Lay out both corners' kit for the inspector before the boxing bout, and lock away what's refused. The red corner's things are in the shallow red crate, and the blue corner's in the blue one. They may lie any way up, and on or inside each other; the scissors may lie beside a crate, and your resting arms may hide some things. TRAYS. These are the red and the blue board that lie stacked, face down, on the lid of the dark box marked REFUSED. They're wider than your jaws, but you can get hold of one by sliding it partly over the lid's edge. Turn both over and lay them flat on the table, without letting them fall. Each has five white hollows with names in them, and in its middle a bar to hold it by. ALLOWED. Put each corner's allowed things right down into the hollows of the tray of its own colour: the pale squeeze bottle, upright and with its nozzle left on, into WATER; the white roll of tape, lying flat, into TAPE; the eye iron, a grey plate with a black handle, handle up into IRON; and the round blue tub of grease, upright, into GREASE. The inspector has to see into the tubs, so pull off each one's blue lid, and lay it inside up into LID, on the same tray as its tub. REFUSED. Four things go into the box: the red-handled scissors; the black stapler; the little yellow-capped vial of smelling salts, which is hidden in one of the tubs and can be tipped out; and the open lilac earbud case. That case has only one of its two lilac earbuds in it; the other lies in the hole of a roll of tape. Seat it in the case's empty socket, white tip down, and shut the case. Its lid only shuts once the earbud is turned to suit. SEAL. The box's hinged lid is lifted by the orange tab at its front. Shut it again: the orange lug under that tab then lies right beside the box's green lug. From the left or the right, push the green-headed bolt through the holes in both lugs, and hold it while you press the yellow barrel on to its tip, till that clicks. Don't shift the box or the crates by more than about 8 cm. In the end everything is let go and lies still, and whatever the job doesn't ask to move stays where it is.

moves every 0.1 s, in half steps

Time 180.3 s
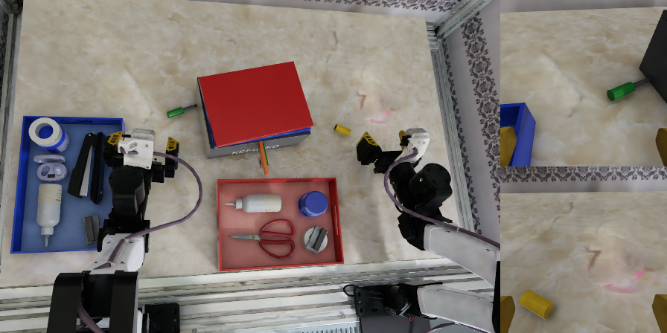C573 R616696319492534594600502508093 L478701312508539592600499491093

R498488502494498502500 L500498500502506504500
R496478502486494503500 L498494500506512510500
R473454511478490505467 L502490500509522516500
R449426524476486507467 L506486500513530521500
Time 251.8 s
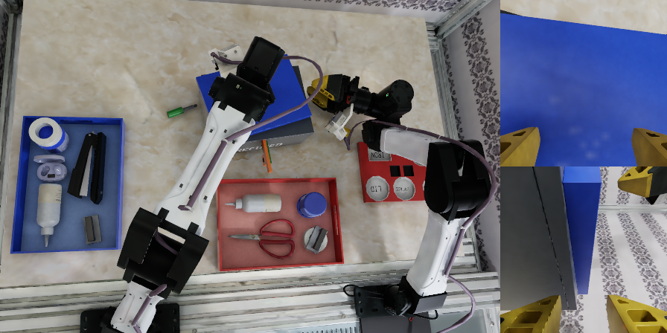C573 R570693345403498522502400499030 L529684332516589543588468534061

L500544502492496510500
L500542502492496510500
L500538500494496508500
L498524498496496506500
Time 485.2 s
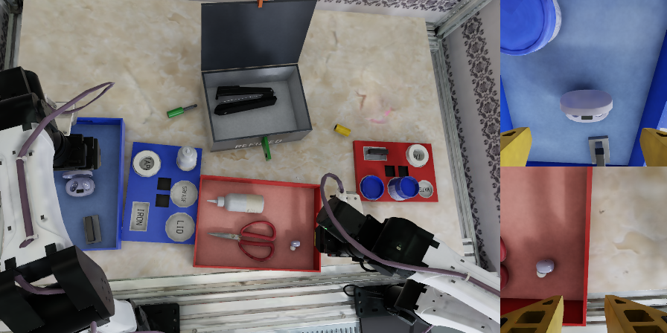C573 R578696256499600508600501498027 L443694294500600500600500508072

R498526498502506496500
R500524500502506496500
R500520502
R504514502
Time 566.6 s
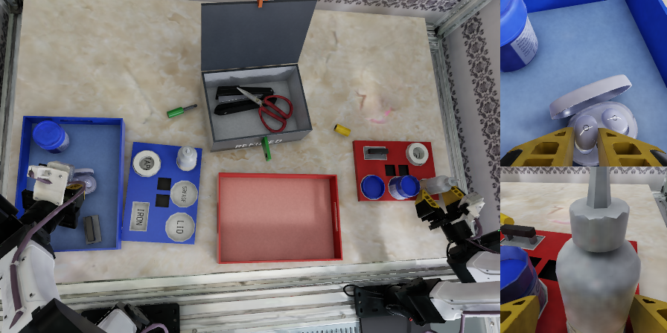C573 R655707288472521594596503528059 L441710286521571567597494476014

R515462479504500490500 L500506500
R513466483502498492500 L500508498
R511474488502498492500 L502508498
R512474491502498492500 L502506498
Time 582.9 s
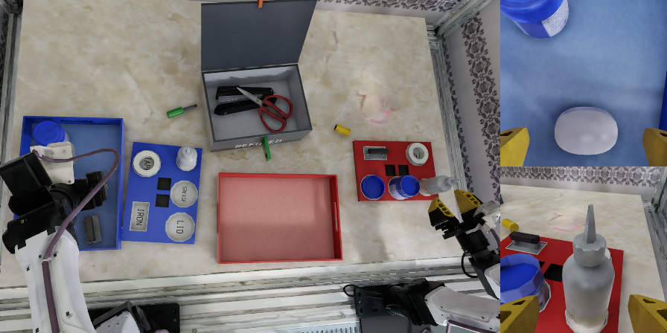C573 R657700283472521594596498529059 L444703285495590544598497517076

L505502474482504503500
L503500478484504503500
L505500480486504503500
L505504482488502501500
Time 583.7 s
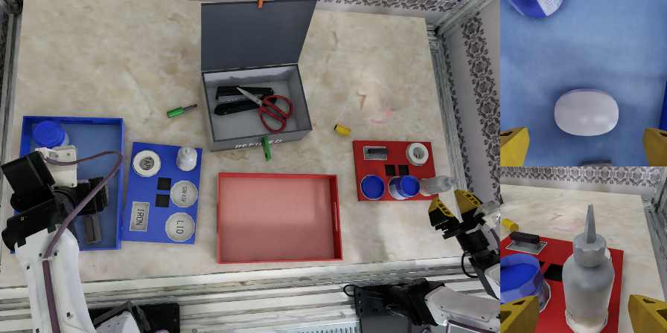C573 R657700283472521594596498529059 L444704282495593537599500515076

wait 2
L496514500
L494528498
L494538498502498500500
L496544496
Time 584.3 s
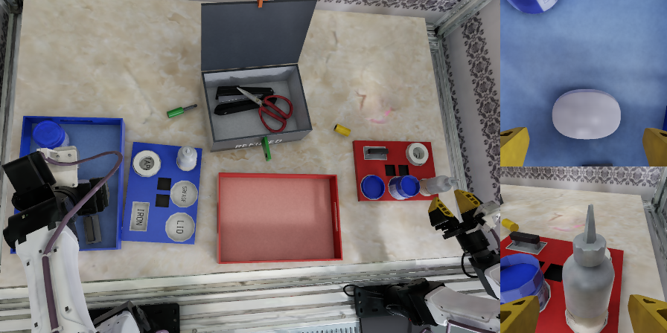C573 R657700283472521594596498529059 L444706282495593536599500515076

L496534496
L494522502
L494512504506498502500
L494512502
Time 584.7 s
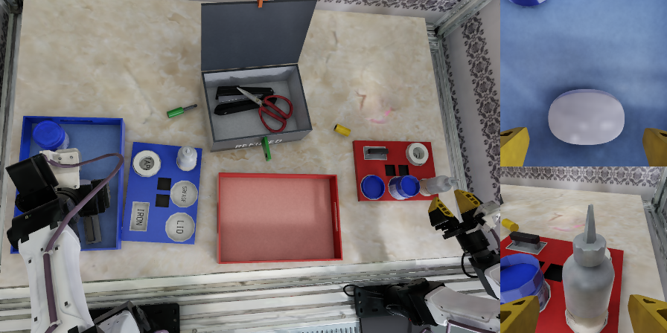C573 R657700283472521594596498529059 L444708282495593535599499515076

L496520502
L498528504
L500532506
L500524506
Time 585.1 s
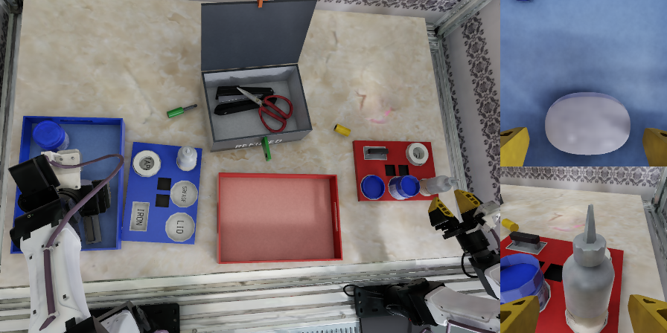C573 R657700283472521594596498529059 L444712282495593535599499515076

L498520508
L496520508
L498524506
L500524504
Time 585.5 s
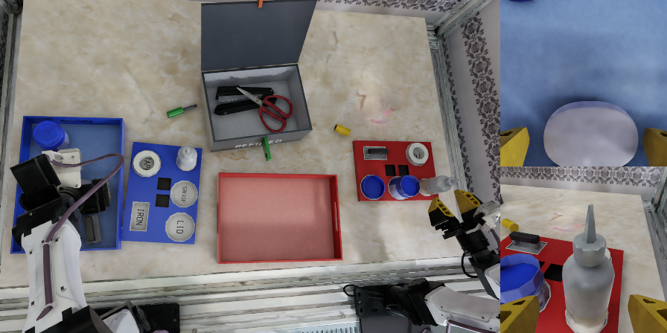C573 R657700283472521594596498529059 L444714283495593536599500515076

L500518502
L500512502
L500508500
L502508500
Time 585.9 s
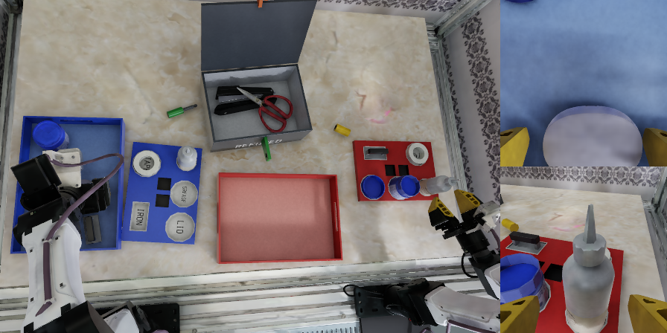C573 R657700283472521594596498529059 L443715283495593536599500515076

L502510498
L502508498
L502504500
hold
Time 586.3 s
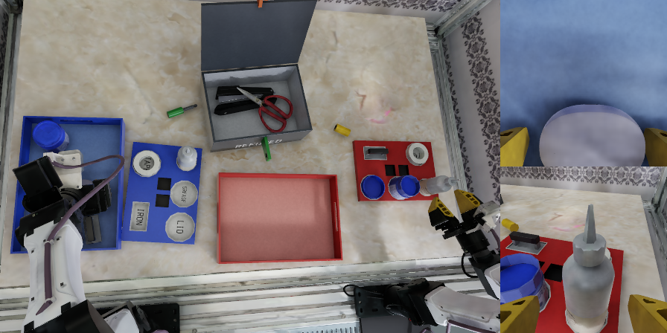C573 R657700283472521594596498529059 L444716283494593537599500516076

hold
hold
hold
hold
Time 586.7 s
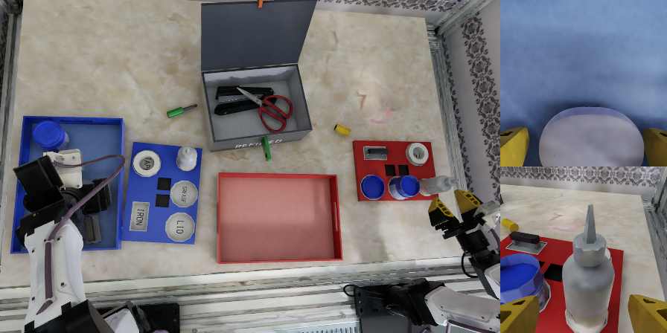C573 R657700283472521594596498529059 L444716283494593537599500516076

L500500498500502500460
L500500498500502500460
L500500498500502500460
L500500498500502500460
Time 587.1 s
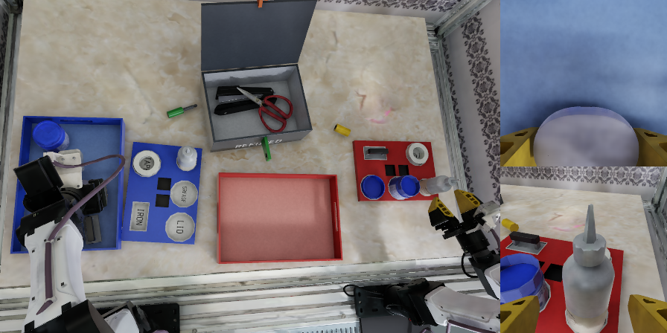C573 R657700283472521594596498529059 L444716283494593537599500516058

L500500498500502500460
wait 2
L500478498
L500458498
L500428498
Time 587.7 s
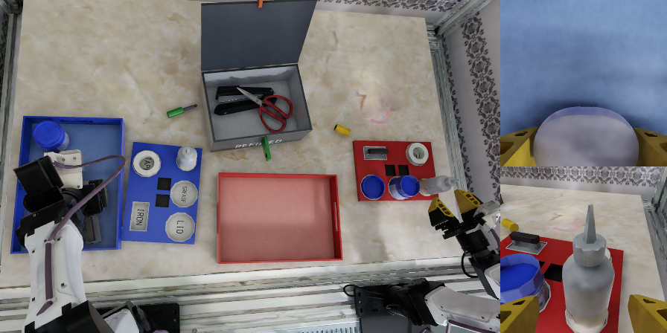C573 R657700283472521594596498529059 L444715283495593536599500516058

L500400502
L513390533502500502490
L532402551496500500490
L556428553492498496490
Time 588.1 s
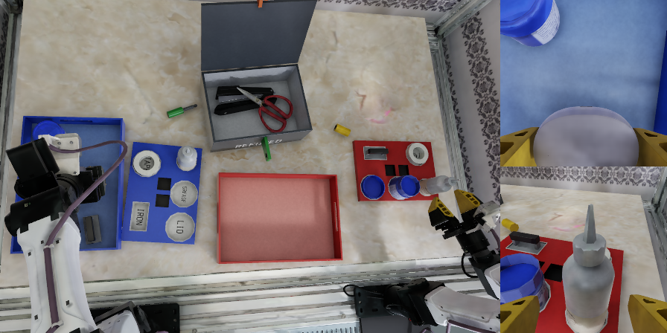C573 R657700283472521594596498529059 L446700290494592539599501512058

L566452545488494493490
L567468533484488493490
L545478520486488495490
L543472524490486498490
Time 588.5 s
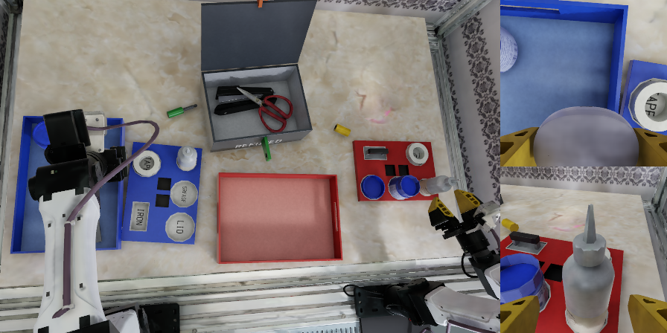C573 R657700283472521594596498529059 L457696297497593535599499511058

L549470528490486498490
L564466539492488498490
L549470530494490500490
L547474524494488500490
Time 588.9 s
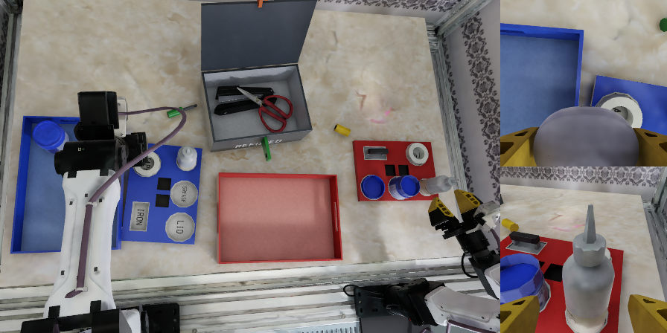C573 R657700283472521594596498529059 L467693303498594534599498511058

L549474524492488500490
L566472535492490500490
L551474526494490500490
L549476522494488500490
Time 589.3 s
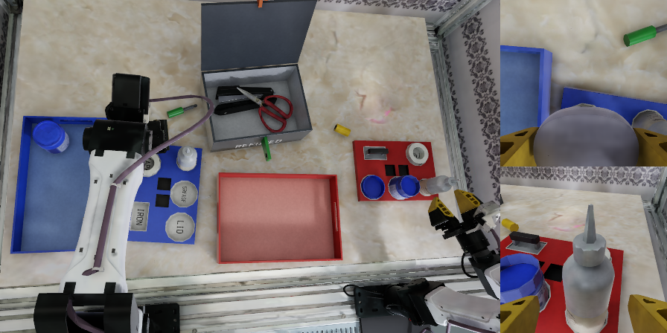C573 R657700283472521594596498529059 L476691309499595533599497511058

L551478520492488502490
L567476531492490502490
L553480522494492502490
L551480518494490502490
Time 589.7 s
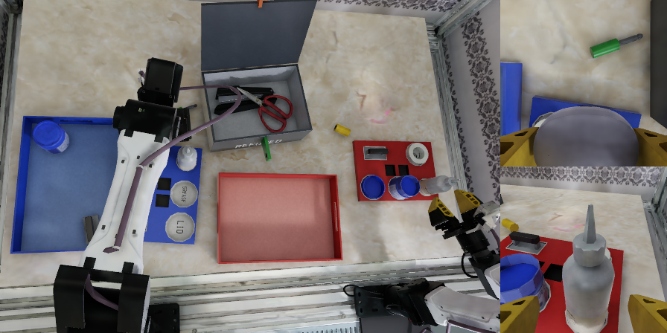C573 R657700283472521594596498529059 L488689314500595531599496511058

L551480518492488502490
L567478527492490502490
L553482518494490502490
L551486512492490504490
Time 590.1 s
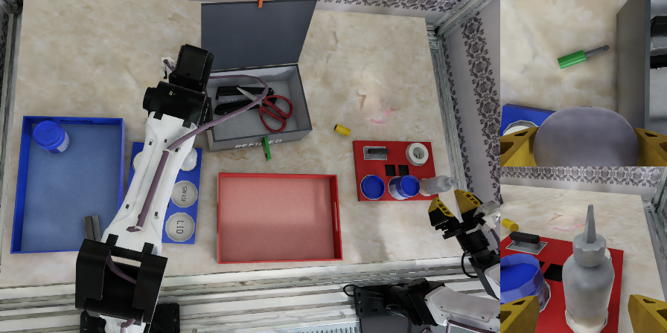C573 R657700283472521594596498529059 L498687319501595530599495512058

L552486510490488504490
L567486521490490504490
L554490510492492504490
L552492504490492504490
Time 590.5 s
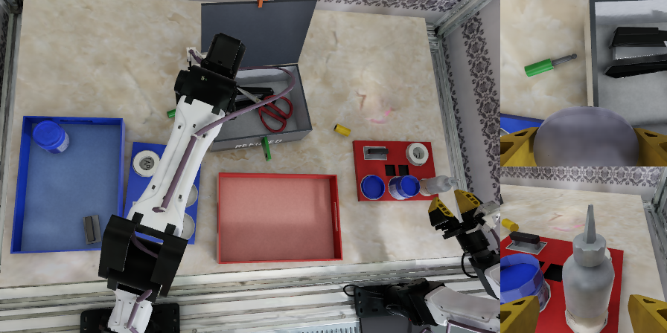C573 R657700283472521594596498529059 L510686324502596528599494512058

L552494500488490505490
L568494511490490504490
L552498502492492506490
L543506488488492505490
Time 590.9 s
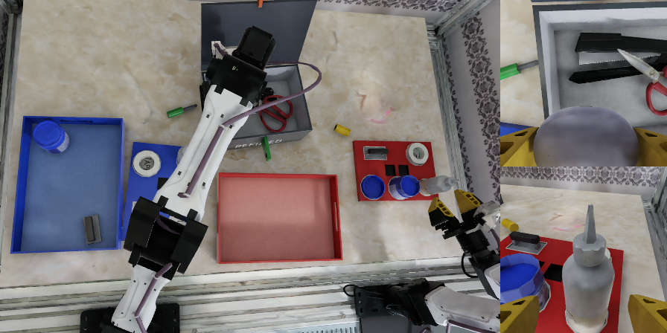C573 R657700283472521594596498529059 L521686328503596527599493513058

L533508481486490505490
L535506488490490506490
L533510483490492506490
L527508481490494506490
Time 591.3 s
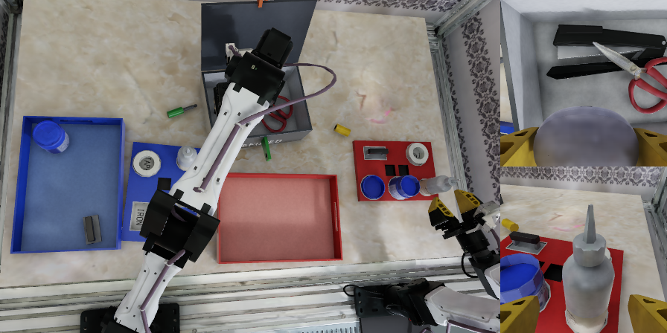C573 R657700283472521594596498529059 L528687328503597524599493514058

L517506483490494506490
L507506482492492506490
L501510476492492506490
L499512474490494506490
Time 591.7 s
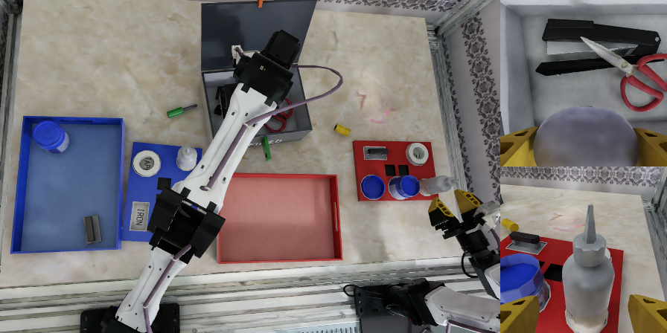C573 R657700283472521594596498529059 L531689327503597523599493515058

L499516472490496506490
L499512474492496504490
L499510474494496504490
L501496482
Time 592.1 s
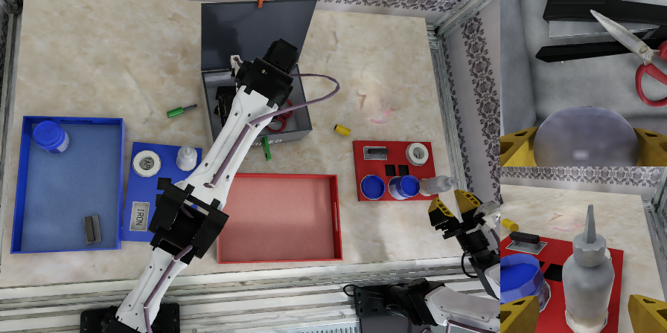C573 R657700283472521594596498529059 L530694324500599516599498516058

L504478492
L506470498506496498490
L504470498506496498490
L504470498506496498490
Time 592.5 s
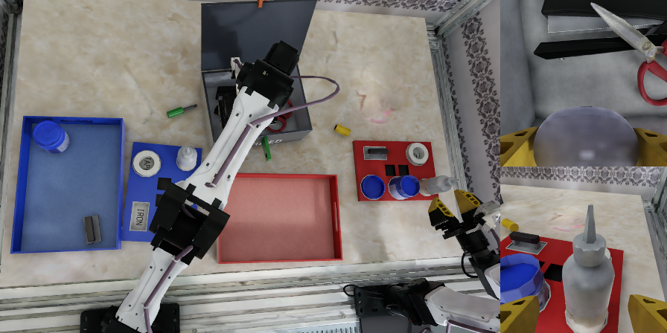C573 R657700283472521594596498529059 L531695323500599516599498516058

L502470498506496498490
L500470500506498498490
L498472500
L498478502
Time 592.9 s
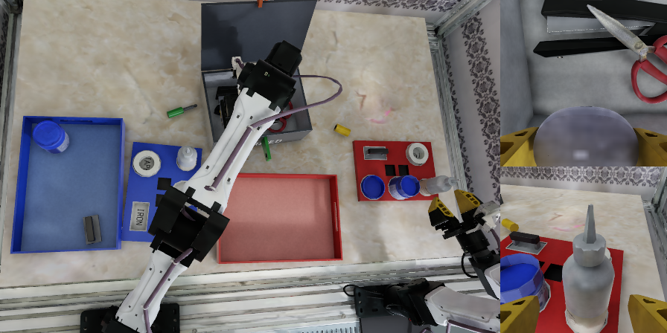C573 R657700283472521594596498529059 L531692323501598518598496517058

L498488502
hold
L498504500
L498504500
L500504500
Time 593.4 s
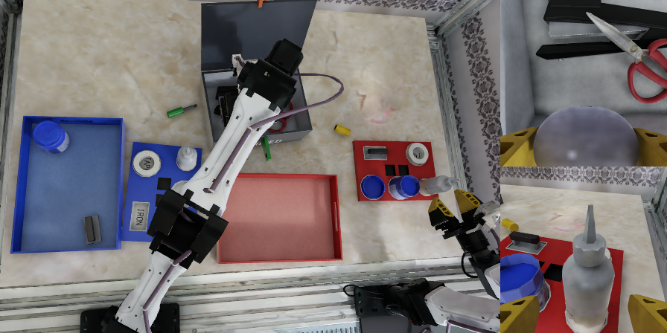C573 R657700283472521594596498529059 L531690324501598520598495517058

L500504498
L498506498
L498508498
L498508496
L498506498
L498506498
L498528498494500502490
L498550496492500504490
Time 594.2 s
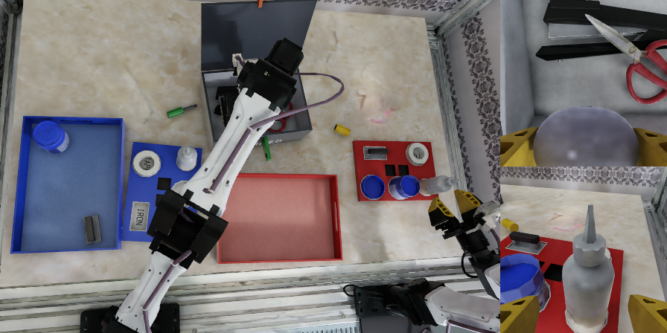C573 R657700283472521594596498529059 L531690324501598520598495517058

L498580496490500506490
L500606498488500505490
L504594506492500504490
L507588512
